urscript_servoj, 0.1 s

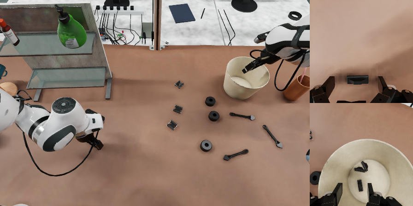R joints 2 20 1 -114 26 144 -47, 662 -446 168, 22 27 -94, 53 -84 -12, 49. L joints -38 14 3 -155 1 168 -8, 327 297 8, 0 0 -100, -48 -88 0, 80. Camera 14 2 887, 53 0 -85, 2 -100 1
servoj([0.0387, 0.3447, 0.0190, -1.9842, 0.4610, 2.5130, -0.8264]) # right
rq_move(116) # right
servoj([-0.6684, 0.2403, 0.0498, -2.7009, 0.0244, 2.9285, -0.1437]) # left
rq_move(26) # left

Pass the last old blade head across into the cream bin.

servoj([0.0468, 0.3456, 0.0136, -1.9740, 0.4512, 2.5046, -0.8098]) # right
rq_move(117) # right
servoj([-0.6671, 0.2282, 0.0459, -2.7073, 0.0209, 2.9261, -0.1418]) # left
rq_move(28) # left
